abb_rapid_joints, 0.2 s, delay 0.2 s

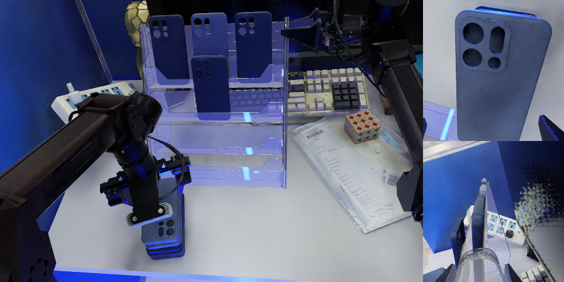R joints 10 167 179 3 -76 31, 578 -32 301, 6 100 5, 95 -5 -30, 41. L joints -12 95 78 -70 4 151, 300 226 123, 3 -8 -100, -29 95 -9, 87. Camera -121 2 766, 65 15 -74, 9 -99 -12
T_ROB_R: MoveAbsJ [10.4,167.2,179.1,3.1,-76.2,30.7], vmax, fine, tool0;
T_ROB_R: g_MoveTo 40.9;
T_ROB_L: MoveAbsJ [-12.3,94.6,77.8,-69.8,4.4,151.2], vmax, fine, tool0;
T_ROB_L: g_MoveTo 87.2;

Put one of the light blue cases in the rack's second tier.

T_ROB_R: g_MoveTo 25.6;
T_ROB_L: MoveAbsJ [-14.3,95.5,77.5,-71.2,0.1,155.2], vmax, fine, tool0;
T_ROB_L: g_MoveTo 87.8;
